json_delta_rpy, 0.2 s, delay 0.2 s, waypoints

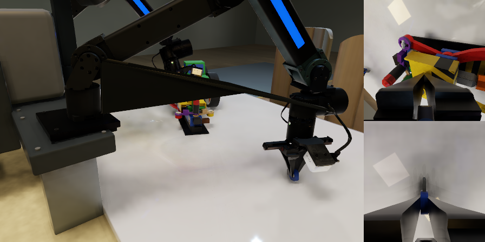R 411 -461 23, -1 -3 -100, 88 -48 1, 8. L 418 -9 101, 0 -54 -84, 49 73 -47, 0. Camera -146 -737 383, 56 74 -37, 79 -61 0

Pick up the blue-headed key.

{"right": {"position": {"x": -1.2, "y": -0.2, "z": 1.9}, "rotation": {"roll": -0.4, "pitch": 0.6, "yaw": 0.3}, "grip": 0.00}, "left": {"position": {"x": -1.3, "y": 5.9, "z": -6.3}, "rotation": {"roll": 2.5, "pitch": -0.2, "yaw": 0.1}}}
